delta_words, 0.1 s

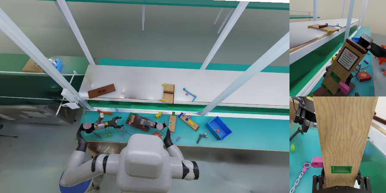R -88 1058 361, -93 17 33, 27 -31 91, 64. L -186 1005 316, 92 27 28, 33 -15 -93, 69. Camera 1196, 1 87 49, 100 -2 0

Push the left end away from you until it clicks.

R right 0 close 41 L left 45 down 10 near 5 tipnear 5 ccw 9 tipleft 5 open 1
